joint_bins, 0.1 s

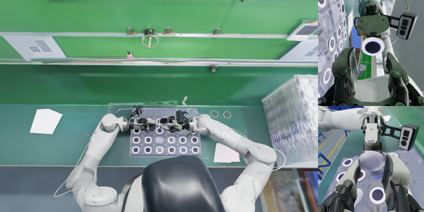R joints -25 -42 -6 -92 -24 -42 -19, 390 21 125, 1 100 4, 98 0 -17, 35. L joints 72 -58 -61 -85 -43 5 -70, 389 59 122, 0 -100 0, 18 0 98, 48. Camera 70 37 1108, 40 0 -92, 0 -100 0

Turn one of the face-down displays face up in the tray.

128 128 128 128 128 128 128 51 128 127 129 127 128 128 130 93
